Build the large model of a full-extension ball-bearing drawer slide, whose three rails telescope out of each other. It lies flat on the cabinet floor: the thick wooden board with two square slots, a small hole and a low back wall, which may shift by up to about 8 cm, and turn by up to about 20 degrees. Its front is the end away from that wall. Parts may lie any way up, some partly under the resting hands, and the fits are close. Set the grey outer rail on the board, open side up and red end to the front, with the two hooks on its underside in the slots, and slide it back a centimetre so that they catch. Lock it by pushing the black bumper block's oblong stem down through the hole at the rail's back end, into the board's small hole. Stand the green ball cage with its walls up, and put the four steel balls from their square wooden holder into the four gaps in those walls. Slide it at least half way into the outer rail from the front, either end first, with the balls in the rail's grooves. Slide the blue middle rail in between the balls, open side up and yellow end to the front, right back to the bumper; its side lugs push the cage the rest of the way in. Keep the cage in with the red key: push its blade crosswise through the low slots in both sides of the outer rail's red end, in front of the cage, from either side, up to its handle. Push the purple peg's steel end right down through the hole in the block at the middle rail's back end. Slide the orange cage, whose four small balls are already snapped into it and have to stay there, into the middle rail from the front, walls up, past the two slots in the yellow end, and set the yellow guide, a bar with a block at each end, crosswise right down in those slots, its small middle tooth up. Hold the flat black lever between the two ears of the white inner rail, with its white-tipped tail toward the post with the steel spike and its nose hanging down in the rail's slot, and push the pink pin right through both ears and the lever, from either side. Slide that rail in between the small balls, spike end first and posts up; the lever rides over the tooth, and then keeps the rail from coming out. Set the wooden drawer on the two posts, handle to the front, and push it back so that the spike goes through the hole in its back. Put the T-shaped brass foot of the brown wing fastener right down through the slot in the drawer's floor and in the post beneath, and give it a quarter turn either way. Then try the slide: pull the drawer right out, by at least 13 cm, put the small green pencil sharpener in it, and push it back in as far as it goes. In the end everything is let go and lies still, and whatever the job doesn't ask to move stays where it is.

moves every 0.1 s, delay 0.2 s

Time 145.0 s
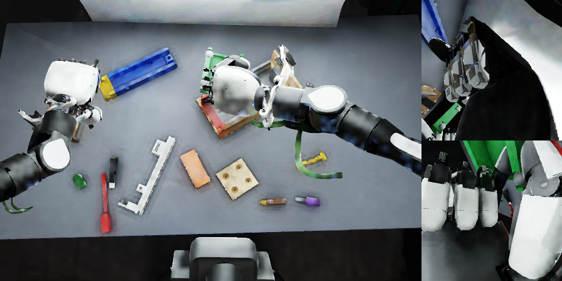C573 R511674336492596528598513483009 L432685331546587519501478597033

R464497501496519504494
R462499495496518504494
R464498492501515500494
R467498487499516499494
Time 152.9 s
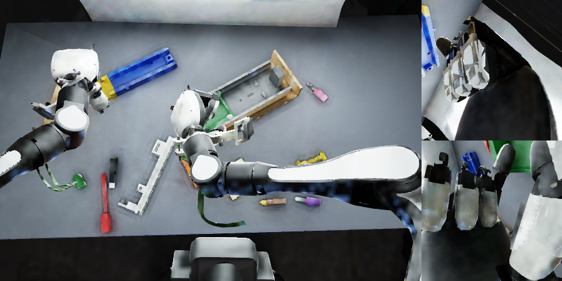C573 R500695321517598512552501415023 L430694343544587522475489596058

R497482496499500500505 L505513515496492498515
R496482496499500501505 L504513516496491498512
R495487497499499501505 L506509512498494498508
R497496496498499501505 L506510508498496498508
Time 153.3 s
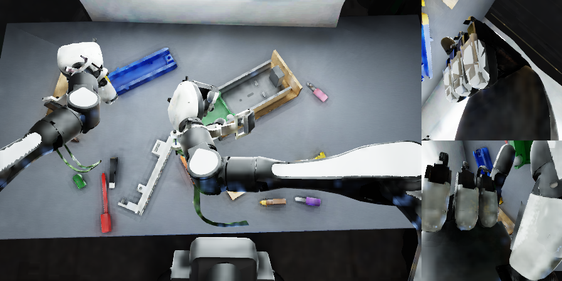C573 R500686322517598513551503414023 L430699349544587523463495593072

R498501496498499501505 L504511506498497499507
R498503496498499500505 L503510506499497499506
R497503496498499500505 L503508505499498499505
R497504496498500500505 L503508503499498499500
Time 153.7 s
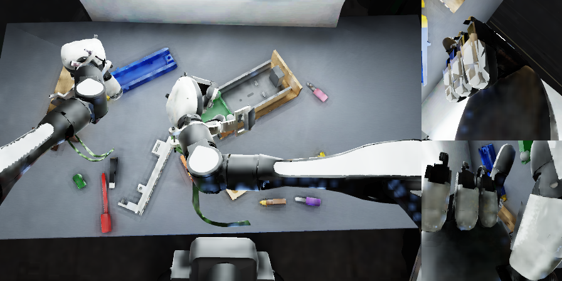C573 R499683322516598514551503414024 L431702353545586524457497590076

R497504496498499500505 L502508503499498500500
R497502497499499500505 L502509503498498500500
R498501498 L503507502
R498501499 L503504501
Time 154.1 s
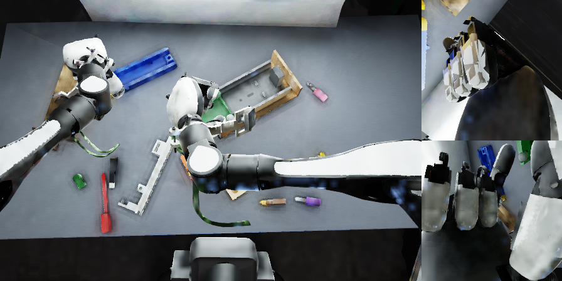C573 R500683322516598513551502414024 L431705355544586524454498589077

R499501499 L502502500
L501502499
L501501499
hold
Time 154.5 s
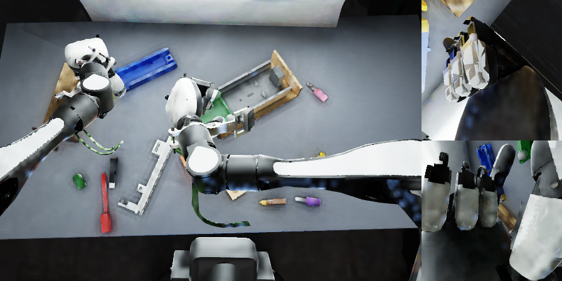C573 R499683321516598512552502414024 L432706355544586524453499588077

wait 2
L502507500
L502513500
L502513499
L502511500
L501508501
L500508500
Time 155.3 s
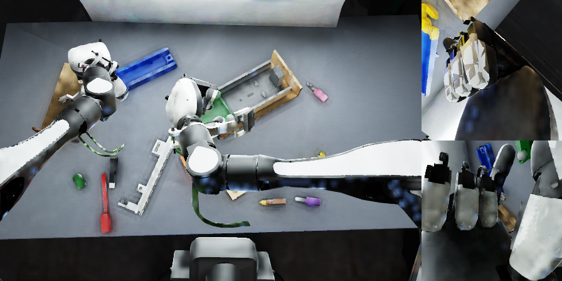C573 R499683321516598512552502414024 L432710355545586524453500588077

L500507500
L500508500
L500508501
L500506501
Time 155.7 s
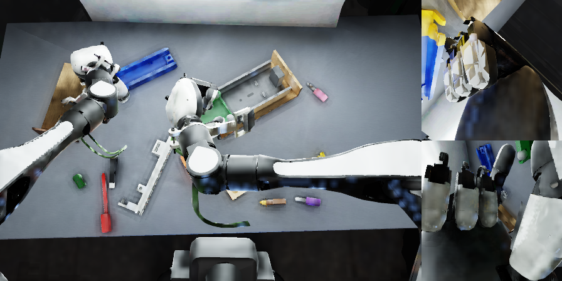C573 R499684321516598512552502414024 L432713355544586524453500588077

L500504500500500500460
L500503499499500500460
L501503498499500500460
L502503498499500500460
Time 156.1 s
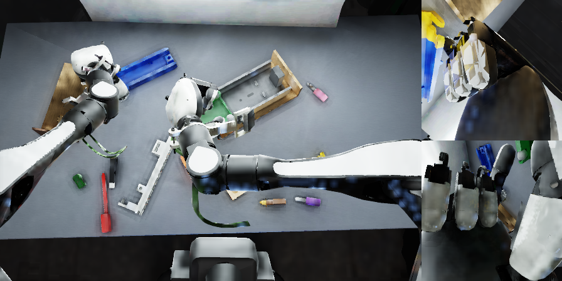C573 R499684321516598512552502414024 L432714356544586525453499588063

L502503498499500500460
L502503498499500500460
L502502498
L502502498
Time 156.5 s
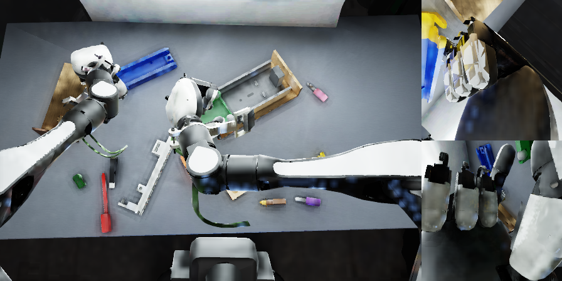C573 R499684321516598512552502414024 L432714356544586525453499588057

L501502498
L501502499
L501502499
L501502498
L501502498
L501501499
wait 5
L501496499
L501491500
L499487501
L499483503
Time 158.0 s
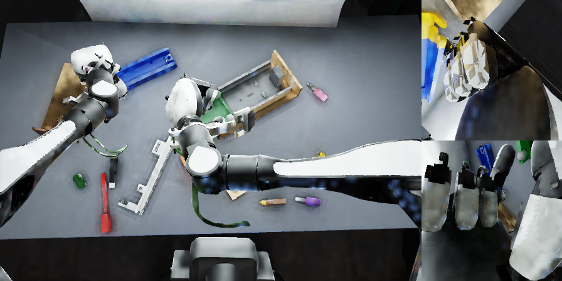C573 R499684321516598512552502414024 L432714355544587524453500588057

L500479496
L502477489503499500490
L498477487504498500490
L495478490504498501490
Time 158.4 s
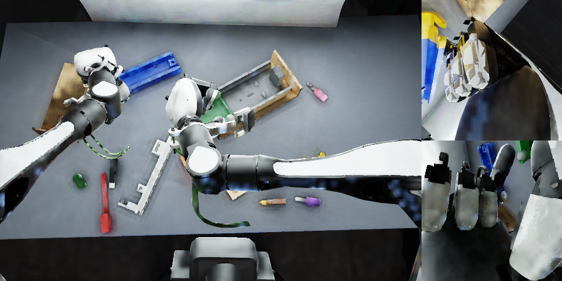C573 R499684321516598512552502414024 L435712351545587520454503589057

L494479494504499502490
L494482500504499501490
L496481496503499500490
L498478490503499500490
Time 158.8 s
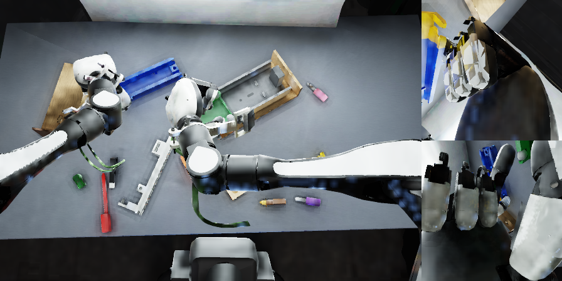C573 R499684321516598512552502414024 L436709345544587521454503589057

L497481494504499501490
L495486502504499501490
L494489506503499501490
L493489507503499501490
